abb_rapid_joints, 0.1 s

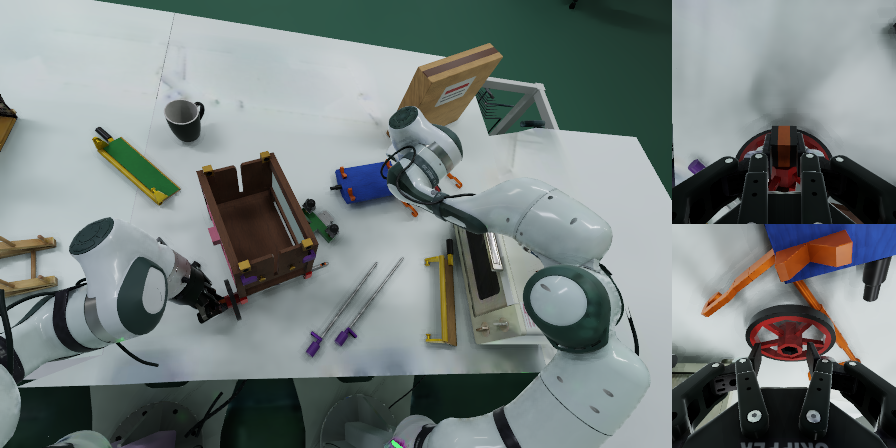R joints -31 46 47 -88 -66 98 -54, 680 -450 40, -2 -56 -83, 100 -1 -2, 51. L joints -10 -15 -25 -155 -52 138 -107, 323 121 53, -9 -43 -90, 88 39 -28, 23. Camera 150 11 868, 43 -18 -89, -2 -98 19
T_ROB_R: MoveAbsJ [-30.6,45.9,47.2,-88.0,-66.0,97.9,-53.6], vmax, fine, tool0;
T_ROB_R: g_MoveTo 51.4;
T_ROB_L: MoveAbsJ [-9.6,-14.6,-25.4,-155.1,-52.0,138.3,-106.9], vmax, fine, tool0;
T_ROB_L: g_MoveTo 22.8;

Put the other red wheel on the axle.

T_ROB_R: MoveAbsJ [-29.9,47.1,46.3,-87.2,-67.4,98.6,-53.4], vmax, fine, tool0;
T_ROB_R: g_MoveTo 52.2;
T_ROB_L: MoveAbsJ [-9.6,-14.3,-25.4,-156.3,-51.9,138.9,-105.8], vmax, fine, tool0;
T_ROB_L: g_MoveTo 0.4;
